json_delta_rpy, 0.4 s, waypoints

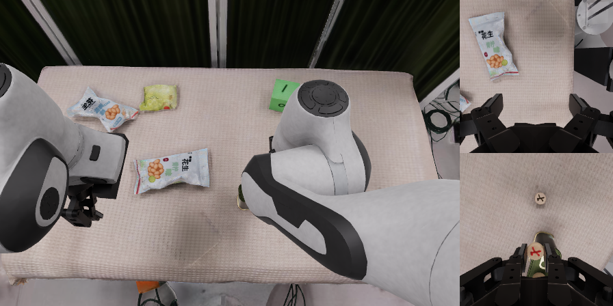R 433 -86 137, 0 2 -100, -90 -43 -1, 22. L 325 256 266, -2 -1 -100, -100 -1 2, 85. Camera 186 18 839, 38 2 -93, 9 -100 1

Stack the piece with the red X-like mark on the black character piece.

{"right": {"position": {"x": -34.0, "y": 56.5, "z": 15.9}, "rotation": {"roll": -1.0, "pitch": 0.3, "yaw": -0.4}, "grip": 0.00}, "left": {"position": {"x": 0.0, "y": 0.0, "z": -0.2}, "rotation": {"roll": 0.0, "pitch": -0.1, "yaw": 0.0}}}
